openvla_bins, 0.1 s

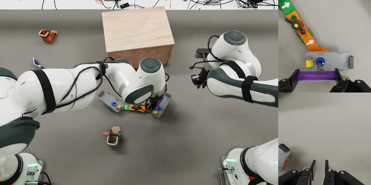R 295 -32 951, -2 40 92, 100 -1 2, 22. L 90 54 975, 15 42 90, 57 -78 27, 72. Camera 1028, 2 -40 -92

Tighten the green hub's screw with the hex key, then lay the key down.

128 128 128 128 128 128 64 127 125 124 129 129 129 94
